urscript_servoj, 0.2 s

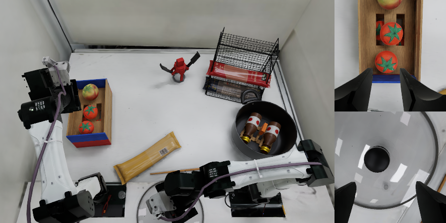R joints 96 78 59 -37 -11 -20, -49 18 129, -24 52 -82, 89 46 3, 77. L joints 18 63 79 -61 8 9, 260 371 274, 70 8 -71, 11 -99 0, 36. Camera -155 46 951, 49 -1 -87, 0 -100 1
servoj([1.6676, 1.3699, 1.0364, -0.6539, -0.1859, -0.3407]) # right
rq_move(30) # right
servoj([0.3228, 1.0944, 1.3822, -1.0714, 0.1455, 0.1559]) # left
rq_move(150) # left

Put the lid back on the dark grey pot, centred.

servoj([1.6760, 1.3938, 0.9862, -0.6032, -0.2210, -0.3611]) # right
rq_move(28) # right
rq_move(151) # left
